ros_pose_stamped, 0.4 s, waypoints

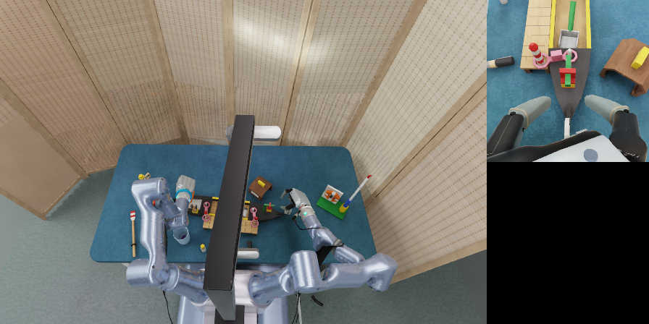R 378 -223 178, 4 66 -75, 100 -8 -3, 37, tips 3 70 132, 5 129 139, -7 87 84, -25 86 81, -44 91 80. L 436 235 130, 1 18 -98, 99 -11 -1, 14, tips -1 74 134, 1 114 141, 11 83 87, 29 83 82, 48 89 80. Camera -164 -31 1333, 55 0 -83, 2 -100 2
right_pose: {position: {x: 0.3779, y: -0.2226, z: 0.1783}, orientation: {x: -0.693, y: -0.630, z: -0.250, w: 0.245}}
right_gripper: {position: 0.0365}
right_thumb: {thumb_x: 0.0031, thumb_y: 0.0698, thumb_z: 0.1321}
right_index: {index_x: 0.0050, index_y: 0.1288, index_z: 0.1393}
right_middle: {middle_x: -0.0069, middle_y: 0.0868, middle_z: 0.0837}
right_ring: {ring_x: -0.0251, ring_y: 0.0863, ring_z: 0.0808}
right_little: {little_x: -0.0443, little_y: 0.0908, little_z: 0.0802}
left_pose: {position: {x: 0.4361, y: 0.2350, z: 0.1302}, orientation: {x: -0.744, y: -0.662, z: -0.065, w: 0.065}}
left_gripper: {position: 0.0141}
left_thumb: {thumb_x: -0.0007, thumb_y: 0.0739, thumb_z: 0.1341}
left_index: {index_x: 0.0011, index_y: 0.1136, index_z: 0.1410}
left_middle: {middle_x: 0.0111, middle_y: 0.0828, middle_z: 0.0869}
left_ring: {ring_x: 0.0290, ring_y: 0.0835, ring_z: 0.0823}
left_little: {little_x: 0.0478, little_y: 0.0895, little_z: 0.0800}

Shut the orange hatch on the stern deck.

right_pose: {position: {x: 0.3780, y: -0.2226, z: 0.1784}, orientation: {x: -0.693, y: -0.630, z: -0.250, w: 0.245}}
right_gripper: {position: 0.0395}
right_thumb: {thumb_x: 0.0030, thumb_y: 0.0704, thumb_z: 0.1320}
right_index: {index_x: 0.0051, index_y: 0.1281, index_z: 0.1391}
left_pose: {position: {x: 0.4344, y: 0.2092, z: 0.1152}, orientation: {x: -0.726, y: -0.646, z: -0.172, w: 0.159}}
left_gripper: {position: 0.0000}
left_thumb: {thumb_x: -0.0007, thumb_y: 0.0738, thumb_z: 0.1341}
left_index: {index_x: 0.0011, index_y: 0.1133, index_z: 0.1409}
